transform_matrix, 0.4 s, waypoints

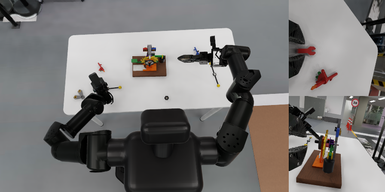R 546 -157 173, 14 95 -28, 17 -30 -94, 18. L 484 380 14, 65 39 -65, 51 -86 0, 23. Camera -24 57 1250, 30 0 -95, -2 -100 -1
right matrix: 0.977 0.166 0.136 0.546 -0.080 -0.304 0.949 -0.157 0.199 -0.938 -0.283 0.173; gripper: 0.018
left matrix: 0.556 0.513 0.653 0.484 0.336 -0.858 0.388 0.380 0.760 0.003 -0.650 0.014; gripper: 0.023

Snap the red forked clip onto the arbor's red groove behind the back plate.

right matrix: 0.976 0.170 0.136 0.546 -0.079 -0.306 0.949 -0.158 0.203 -0.937 -0.285 0.173
left matrix: 0.560 0.509 0.654 0.484 0.334 -0.861 0.384 0.377 0.758 0.004 -0.652 0.013; gripper: 0.024
